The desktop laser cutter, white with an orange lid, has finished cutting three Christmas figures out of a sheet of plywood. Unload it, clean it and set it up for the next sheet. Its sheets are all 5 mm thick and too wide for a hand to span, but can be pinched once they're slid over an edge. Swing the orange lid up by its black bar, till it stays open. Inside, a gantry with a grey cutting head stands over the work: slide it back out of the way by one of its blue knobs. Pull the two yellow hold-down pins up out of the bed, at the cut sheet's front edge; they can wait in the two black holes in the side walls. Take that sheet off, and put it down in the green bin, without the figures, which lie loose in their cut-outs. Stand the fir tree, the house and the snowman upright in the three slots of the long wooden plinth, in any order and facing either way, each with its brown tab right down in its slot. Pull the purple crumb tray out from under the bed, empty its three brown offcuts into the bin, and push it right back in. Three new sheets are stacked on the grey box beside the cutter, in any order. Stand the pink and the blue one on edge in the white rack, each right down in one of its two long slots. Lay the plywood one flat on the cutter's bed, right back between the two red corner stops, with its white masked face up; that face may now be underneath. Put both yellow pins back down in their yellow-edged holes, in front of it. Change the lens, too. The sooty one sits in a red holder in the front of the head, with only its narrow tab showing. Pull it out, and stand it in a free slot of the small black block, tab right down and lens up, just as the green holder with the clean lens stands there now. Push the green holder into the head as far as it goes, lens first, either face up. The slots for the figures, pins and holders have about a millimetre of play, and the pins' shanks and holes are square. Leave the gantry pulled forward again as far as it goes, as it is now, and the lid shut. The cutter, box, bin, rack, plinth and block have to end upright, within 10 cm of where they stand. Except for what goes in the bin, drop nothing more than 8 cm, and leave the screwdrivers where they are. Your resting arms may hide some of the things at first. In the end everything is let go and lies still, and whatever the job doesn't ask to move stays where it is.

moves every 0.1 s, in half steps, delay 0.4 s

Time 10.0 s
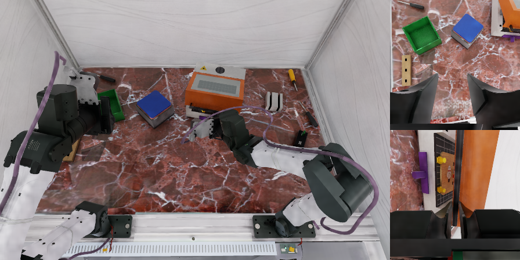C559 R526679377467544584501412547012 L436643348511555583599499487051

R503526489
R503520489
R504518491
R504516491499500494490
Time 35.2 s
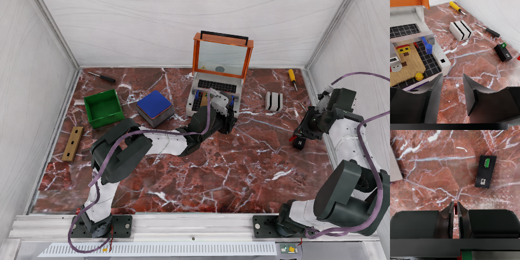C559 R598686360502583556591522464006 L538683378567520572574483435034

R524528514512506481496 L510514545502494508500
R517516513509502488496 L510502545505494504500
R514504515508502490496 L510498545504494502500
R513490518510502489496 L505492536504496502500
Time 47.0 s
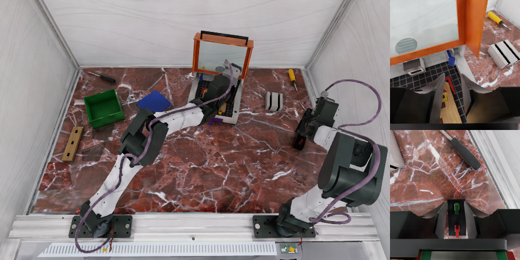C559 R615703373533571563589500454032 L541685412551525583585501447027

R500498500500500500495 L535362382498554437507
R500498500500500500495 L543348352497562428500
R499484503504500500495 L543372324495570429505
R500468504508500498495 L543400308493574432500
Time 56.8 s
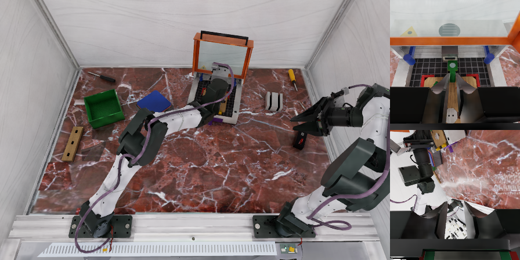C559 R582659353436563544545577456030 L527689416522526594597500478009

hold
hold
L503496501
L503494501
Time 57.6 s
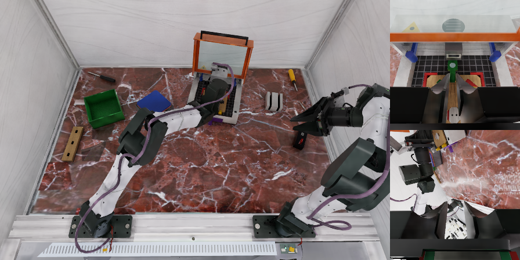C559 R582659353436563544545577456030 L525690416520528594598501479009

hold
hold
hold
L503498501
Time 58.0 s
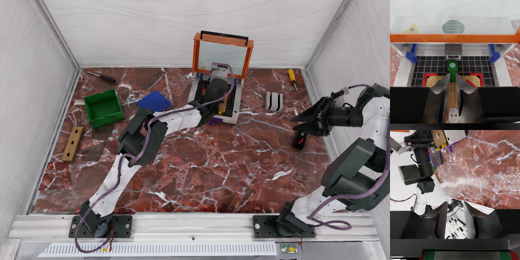C559 R582659353436563544545577456030 L525690416520528594598500479009

L502494503498500501492
L503492505
L503490505
L500492504
L499494505
L501490509
L502486511502500499492
L500490512
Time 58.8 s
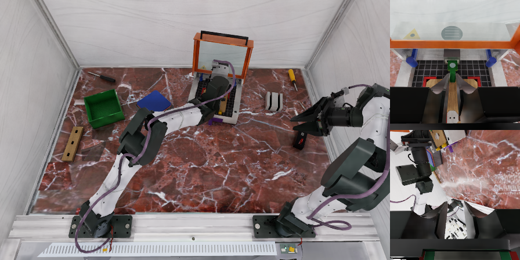C559 R582659353436563544545577456030 L526688417520527594598500479009

L500496512
L501494509
L502494508
L502492508
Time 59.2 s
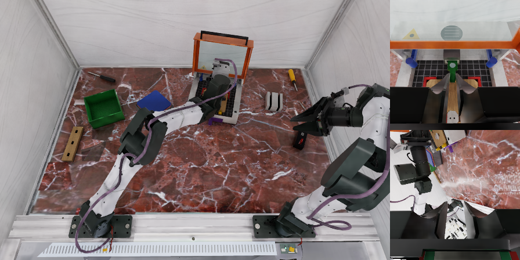C559 R582659353436563544545577456030 L526688418519529594598502480009

L504492507
L503492505
L503492505
L502492503
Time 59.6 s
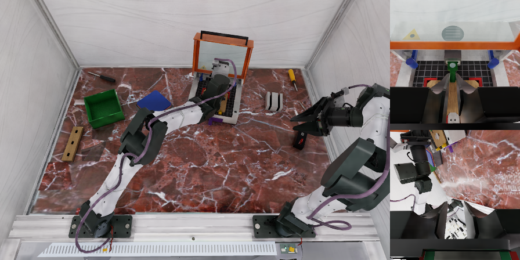C559 R582659353436563544545577456030 L526688418519529594598501480009

L502494503
L502494503
L501494502
L501494502
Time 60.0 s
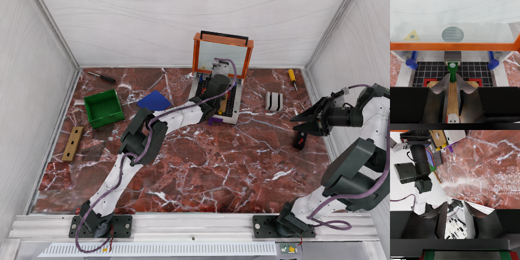C559 R582659353436563544545577456030 L526688419519529594598501480009

L503494501
L502494499
L502494499
L502494499
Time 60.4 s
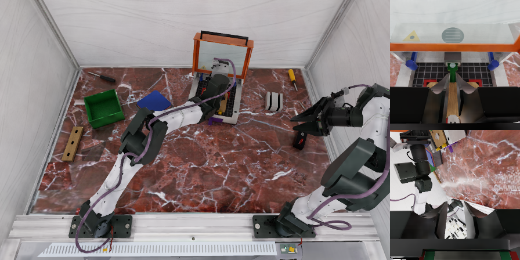C559 R582659353436563544545577456030 L526688419519528594598500480009

L502494499
L502494499
L500494500
L500494500
L500496500
L503498505
L504500511501502502492
L507498519
L508496525500500500492
L506496522
L504496511
L502496503
L502496503
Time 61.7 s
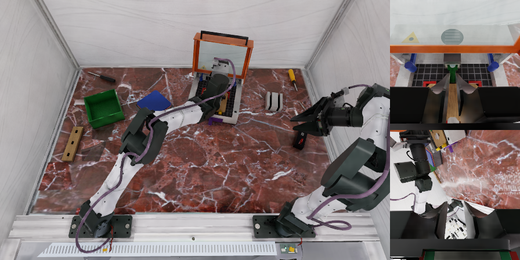C559 R582659353436563544545577456030 L527688421520527594598500479009

L502496503
L502496503
L501496502
L501496502
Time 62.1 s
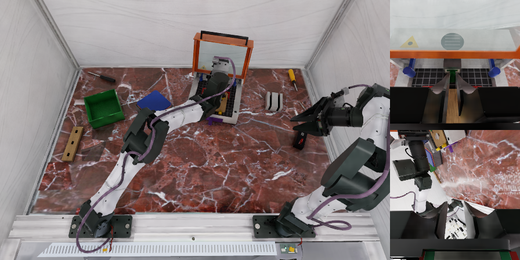C559 R582659353436563544545577456030 L527688422520527594598500480009

L501496502
L499496503
L501496502
L501496502
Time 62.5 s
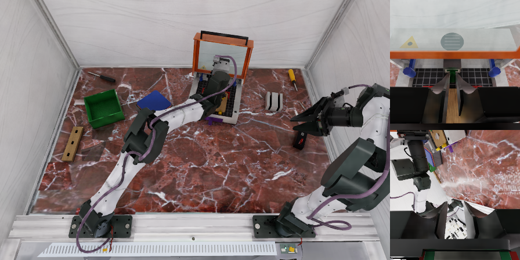C559 R582659353436563544545577456030 L527688422519529594598501480009

L499496503
R495508515507496489500 L501496502502500499528
R491516528516492479500 L501496502502500499528
R474524550531482461500 L499496503502500499524
R459532564540474446500 L496516498
R436538577555468431500 L498522473494504506500
R428536591566466422500 L502514452494508506500
R422534604579466421500 L498508422492530510500
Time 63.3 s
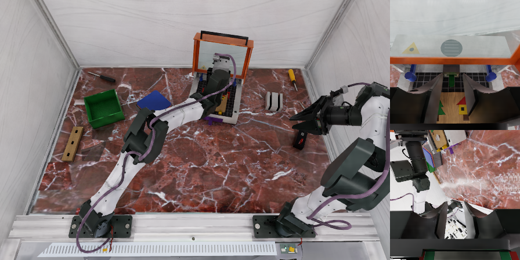C559 R581660355437563545548577459030 L528684424520524595598499480035

R420528616589468422500 L494488399489552513500
R416520626598472431500 L486458381493582511500
R410508631609474436500 L482436371497604506500
R405498630613478448500 L465446381499606503495
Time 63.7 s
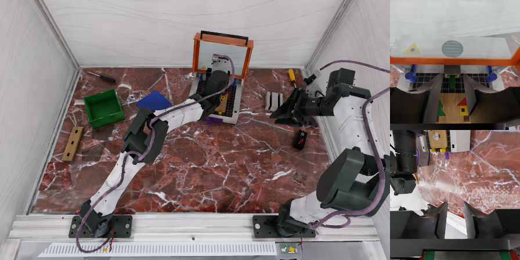C559 R569664361443568545570570483030 L527685424520524595598498480036

R403490627617480459500 L454468390499602503495
R410490615610484470500 L462500404500584504495
R419494603599488479500 L473524411500570504500
R441504581580494486500 L489544430498548504500
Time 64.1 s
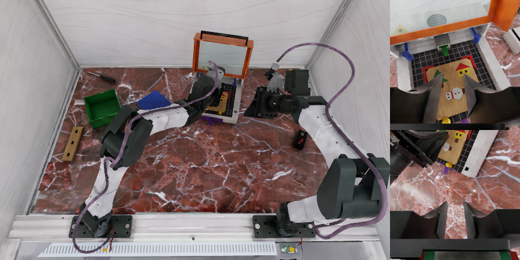C559 R548674374451565558587541528030 L523685406549533581585501447035

R455504566566496489500 L494554450498528504500
R479508547548502495500 L497558463496516505500
R493516532535504496500 L496570470494510506500
R504524519524506498500 L493568472491508508500
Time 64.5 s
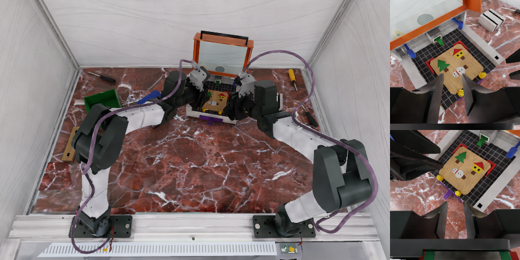C559 R531681384448547571584514552030 L514682398574531560563501422031

R509528511517506497500 L491568473489506509500
R508514509515506498500 L491560473489504509500
R508498509515506498500 L492552475489504509500
R508490509515506498500 L492552475489504509500
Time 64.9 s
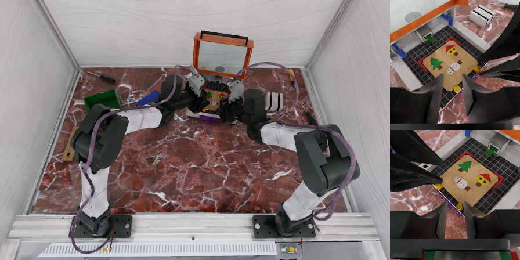C559 R526689389446539575582505557030 L515684396579529555557502418031

R510490508514508496500 L491552473489504509500
R510490508514508496500 L492548475488504507500
R509492507512508497500 L496534481491504505500
R506490506512506497500 L499518491495502503500
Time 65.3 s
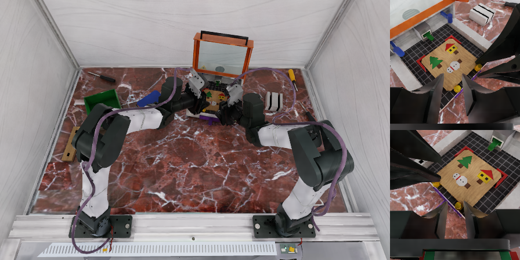C559 R526693389446538575582504557030 L515686396579529554556502417031

R504490507509504499500 L500506496
R503490505507502500500 L500504496
R500490504 L500504496
R498494501 L500504496
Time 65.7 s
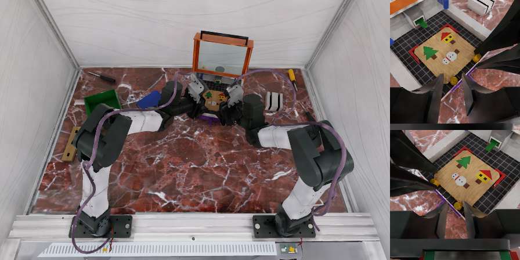C559 R527693389447537577583502556030 L513691393579533552555500417031

hold
hold
hold
hold
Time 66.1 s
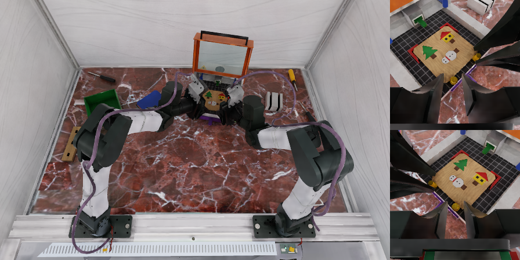C559 R528692390449534579584500555030 L513692393579534552555500416031

hold
L501496502
L501496502
R500500500500500500471 L501496502500500500470
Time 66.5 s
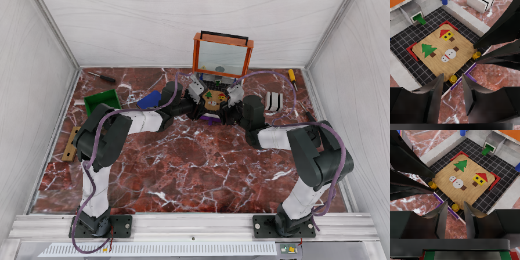C559 R527692390449533579584499555030 L513692393578535551555500416031

R500500500500500500471 L501496502500500500470
R500500500500500500481 L499496503500500500481
R500500500500500500492 L501496502502500499492
R500500500500500500492 L501496502502500499492
R500500500500500500492 L503496501502500499492
L501482502503500498492
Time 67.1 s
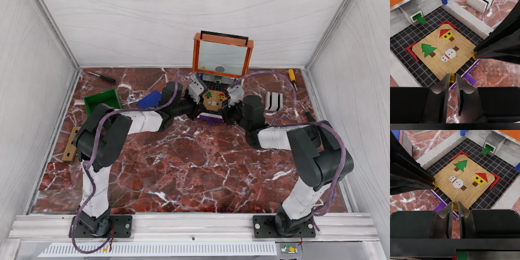C559 R527692390449533579584499555009 L513692392578535551555500416009

L501468502507500496492
L499452503509500495492
L501436502512500493492
R500486500503500501492 L501426502514500492492
R500472500505500501492 L502418503516500491492
R501456502509500504492 L501436502512500493492
R501440502512500505492 L502456499507502496492
R501434502515500505492 L484468500500502500492
R501434502515500505492 L465472504496502505492
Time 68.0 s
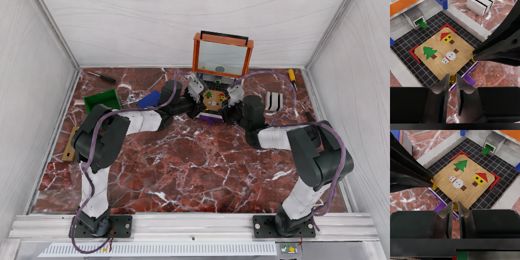C559 R527692390449533579584499555009 L513689392579533552555501416009

R500454500509500504492 L444458515496502505492
R498476497504498502492 L422440529497500506492
R517488493496496498492 L429438537504500502492
R534492487490496494492 L447440536507500500492
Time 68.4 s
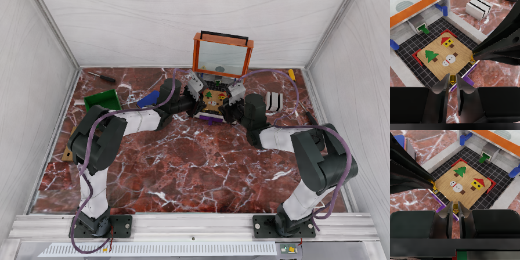C559 R527686390448529580584498555009 L513687392579533551554500416009

R561480485487496494492 L476468519508502498492
R582464489487496494492 L493492509505504497492
R575466498493498495492 L503490505507504496492
R558470503 L501490506507502496492
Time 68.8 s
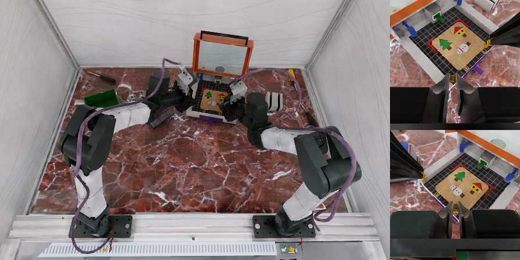C559 R528683390448528580583498555009 L501685396576539552556499417009

R524494505499494498492 L501490506507502496492
R506510503500494500492 L500490507508502498492
R497506502501494502492 L500492507505502497492
R498506504 L500492507505502497492
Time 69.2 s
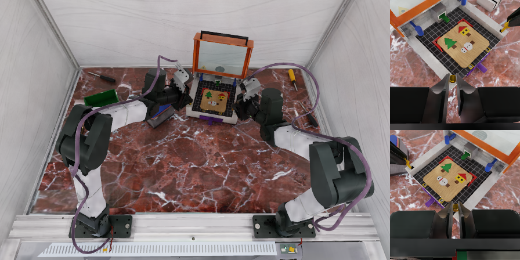C559 R541681389451534581585498552009 L499684397577539551556499417009

R498506501 L499492505
L499496505
hold
hold
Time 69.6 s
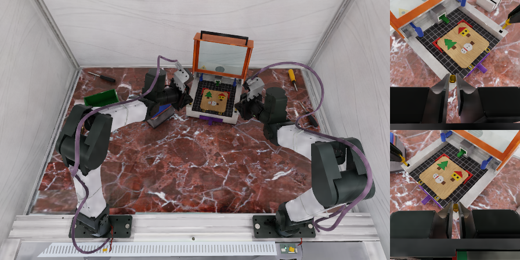C559 R542681389451535580585498553009 L500684397577538551556499417009

R500504500 L500504500
L499506498
L499506498
L499506498
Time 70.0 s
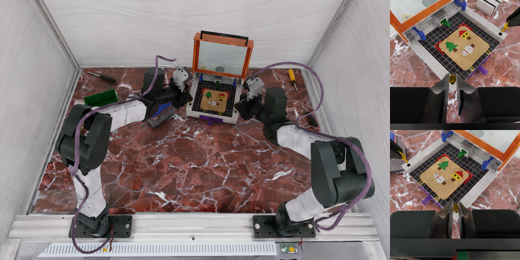C559 R542681389450534579584499554009 L500682398578536552555501417009

L499506498
L499506498
L499506498
L500504500
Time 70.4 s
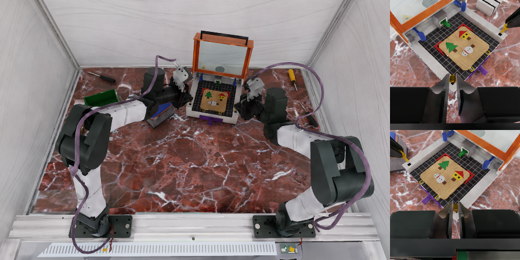C559 R542682389449534579584499555009 L500682398578535552555501416009

L500504500
hold
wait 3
R503500501
hold
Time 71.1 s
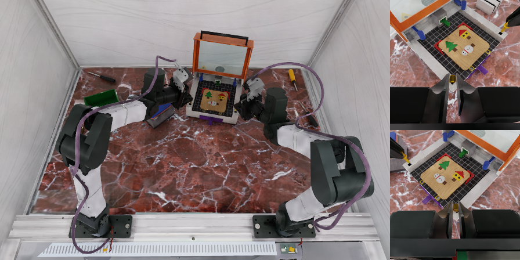C559 R542682389449534579584499555009 L500683398578536552555500416009

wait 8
R500508500 L498500501
R500514500496500498492
R500522500495500499492
R500524500495500499492
R500524500493500500492
R500522500495500499492
R500522500495500499492
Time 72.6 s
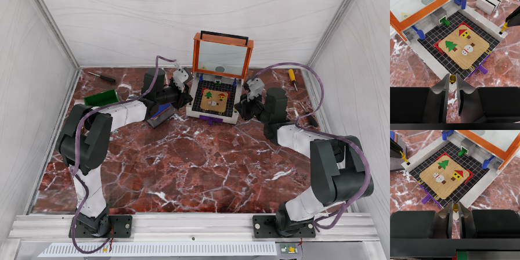C559 R542683389449535579584499555009 L500683398578536551555500416009

R500522500495500499492
R500516500
R499510498
R499504498
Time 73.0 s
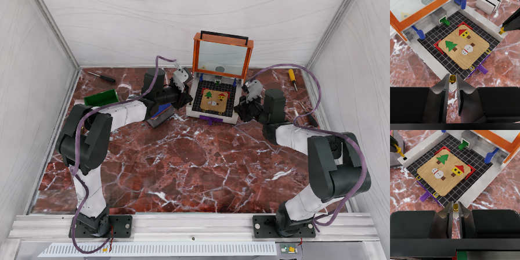C559 R542687389449538577584500555009 L500683398578536551555500416009

hold
hold
hold
hold
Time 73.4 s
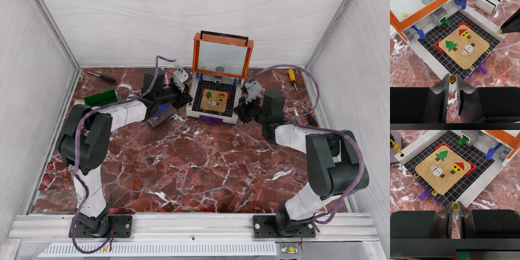C559 R543688389449539577584501555009 L499683398578536551555500417009

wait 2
R497502499498500501520 L501506502
R499502498498500501520 L500512500498500501492
R500502500498500501518 L500518500
L500522500497500502492
R498488501503500501500 L500522500497500502492
R498472501505500501500 L500524500497500502492
R498450501513500502500 L500522500497500502492
R499428503518500503500 L502522499497500502492
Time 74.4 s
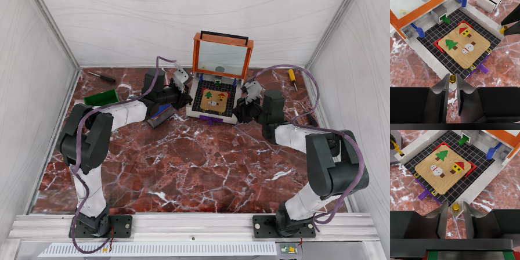C559 R543689389449539577584501555028 L499685398578537551555500417009

R499418503521500504500 L502516499
R500418504524500505500 L502510499
R499440503516500504500 L502506499
R499460503511500503500 L502506499
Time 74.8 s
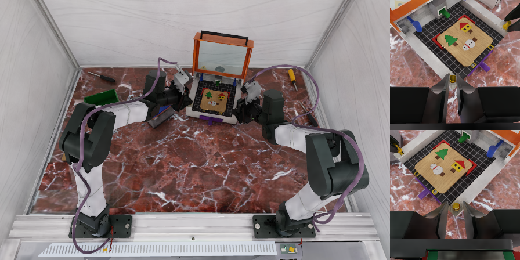C559 R543689389449540577584501555028 L499688398577539550555498417009

R499468503508500502500 L502504499
R499468503508500502500 L502504499
R499468503508500502500
R499468503508500502500
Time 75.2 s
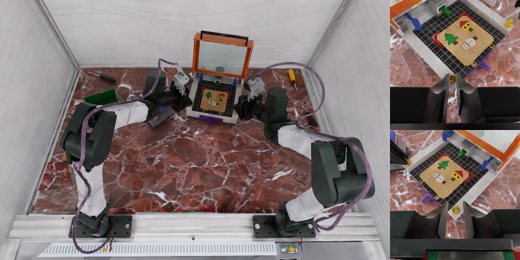C559 R543681389449534579584498555028 L499689398577540550555498417009

R499470503508500502500
R499478503505500501500
R498488504
R498496504
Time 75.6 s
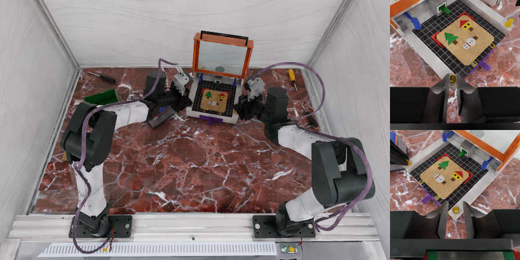C559 R543681389449534579584498555028 L499689398577540550555498417009

R498496504
R500496504
R500496504
R500496504
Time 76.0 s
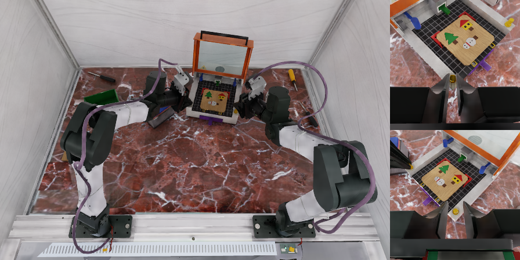C559 R543678389449531580584497555028 L499689398577540550555498417009

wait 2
R500504500
R500504500
R500504500
R500504500 L500500500500500500520
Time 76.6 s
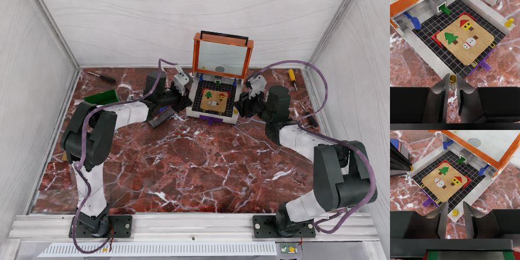C559 R543677389449531580584497555028 L499689398577540550555498417009

R500504500 L500500500500500500520
R502508499498502501500 L500500500500500500517
R506512499496504500500
R506516506487518501500 L500486500502500499500
R507520512479532500500 L500474500505500497500
R500520532469554499506 L500452500510500497500
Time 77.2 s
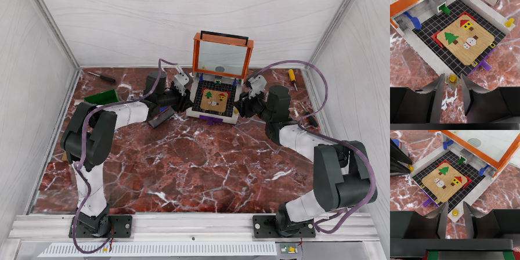C559 R543677389449531580584497555028 L499689398577540550555498417027

R494524545464570498506 L502432499513500495500
R479528563460584495508 L502422499515500494500
R476536574460596491500 L500416500517500493500
R472542579466594490505 L497430499513500495500
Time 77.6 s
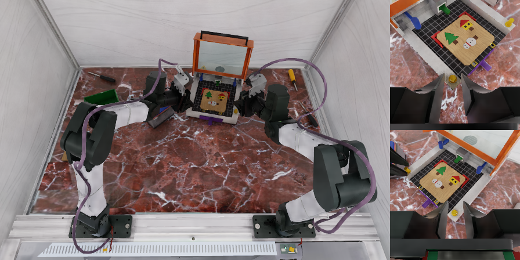C559 R543677390452533582586499551028 L499689398577540550555498417028

R474546573472590488500 L497448499510498497500
R488560555481574488500 L479460492503492498500
R498568543487562486500 L461464486498484501500
R514568531490542487500 L427458462491472505500
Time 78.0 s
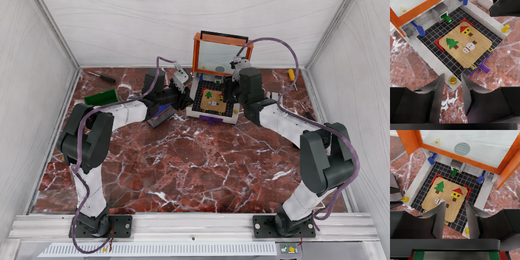C559 R532675403480545587598506520037 L499684398577537552556500417028

R521560532491528489500 L400452445486462508500
R526546533492518491500 L364450422480450509500
R526532536493512492500 L342452412475442512500
R526532529493510495500 L330458400470438513500
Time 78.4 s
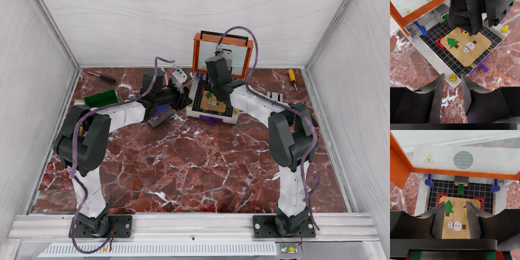C559 R524680414504552585600505492039 L498683397576537553557501418028

R529540518493510495500 L329466394468438512500
R528548512493508495500 L330474389466438513500
R529556513493508495500 L333482385463440512500
R529556511493508495500 L346484391465444511500
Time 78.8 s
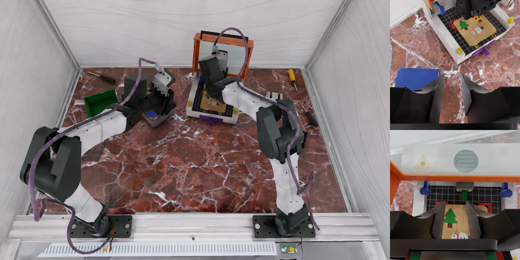C559 R523687420512555583599503484039 L479675385561544566574501432028

R529556511494508497500 L356486397467448510500
R529554511494508497500 L378488411472456507500
R529556511494508497500 L399482427477464504500
R529556511494508497500 L427470450489472502500
